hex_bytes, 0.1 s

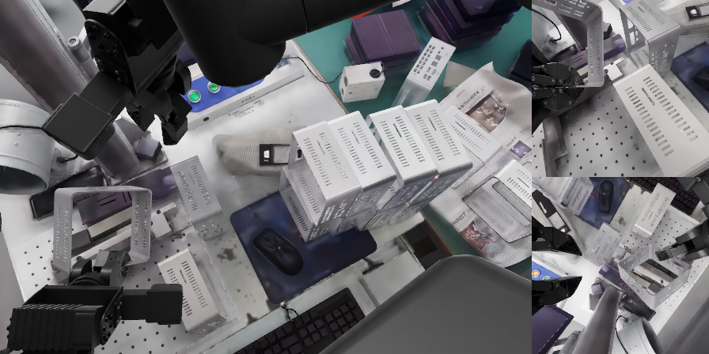R -159 497 282, -18 98 6, -85 -18 50, 33. L -248 681 122, -9 89 45, -6 44 -90, 3. Camera 811, 0 93 38, 100 0 0

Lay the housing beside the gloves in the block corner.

800800800800800800AF17F68447F87BC887748FFF
